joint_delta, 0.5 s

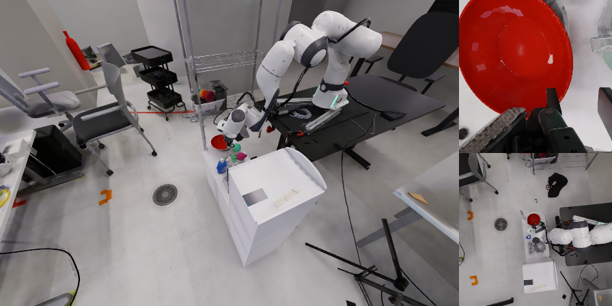R joints 10 71 -15 -89 -29 157 29, 623 -100 158, 2 -42 -91, -3 90 -42, 33. Camera 911 675 951, -25 -63 -73, -93 37 0

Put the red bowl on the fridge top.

R493523502529510488505499
